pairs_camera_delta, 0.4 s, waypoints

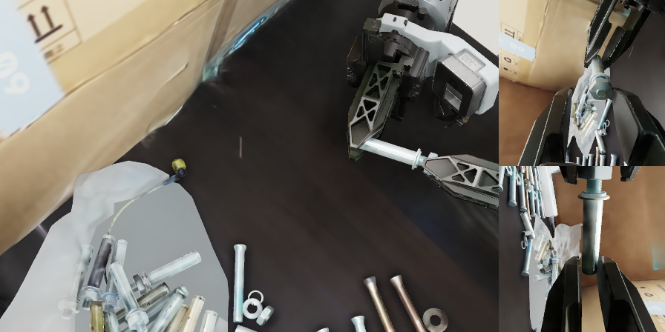R 84 -19 528, -40 82 -41, -14 -50 -86, 10. L 141 4 501, -90 -29 32, 29 14 95, 30. Camera 562, 0 -46 -89

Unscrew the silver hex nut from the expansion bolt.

R: position x=+0 y=+0 z=+0 rotation rx=+0.1 ry=+0.0 rz=+0.0 grip=-10 | L: position x=+2 y=-3 z=+4 rotation rx=-48.6 ry=-16.0 rz=+17.9 grip=+1
